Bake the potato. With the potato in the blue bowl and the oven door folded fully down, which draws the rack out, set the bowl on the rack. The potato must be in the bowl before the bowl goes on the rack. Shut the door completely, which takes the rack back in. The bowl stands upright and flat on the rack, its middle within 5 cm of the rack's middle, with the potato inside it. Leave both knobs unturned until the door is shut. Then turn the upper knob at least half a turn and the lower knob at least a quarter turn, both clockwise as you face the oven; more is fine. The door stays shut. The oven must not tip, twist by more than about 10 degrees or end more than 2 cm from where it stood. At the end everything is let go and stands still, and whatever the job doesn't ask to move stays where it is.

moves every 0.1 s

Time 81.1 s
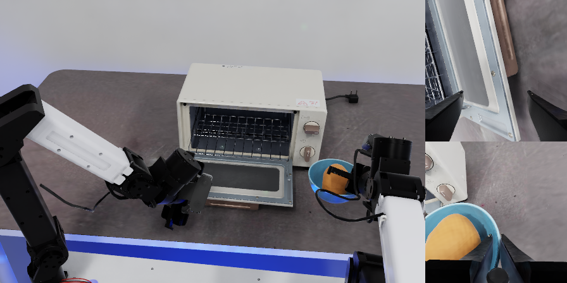C536 R578651422511560579593523470008 L488671438534564568470577443070

L493503499
L496503498
L497502498
L497502498
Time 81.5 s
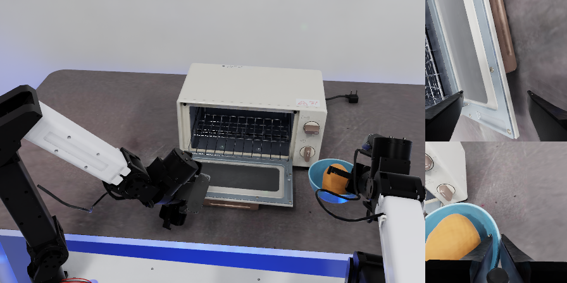C536 R578651422511560579593523470008 L488671438535564568470577443070

L497502498
L497502498
L497502498
L498503499
L498503499
L498502499
L498502499
L498502498
L498502498
L498502499
L498502499
L498502498
L498502498
L498502499
L498502499
L498502498
L498502498
L498502498
L498502498
L498502499
L498502499
L499501499
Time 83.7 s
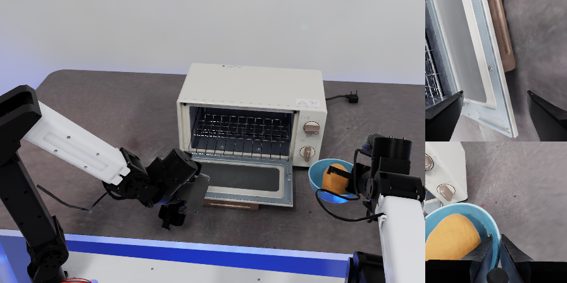C536 R578651422511560579593523470008 L487672438534565568469576443070

hold
R492499504
R484499508
R477498512
R474497515499503500492
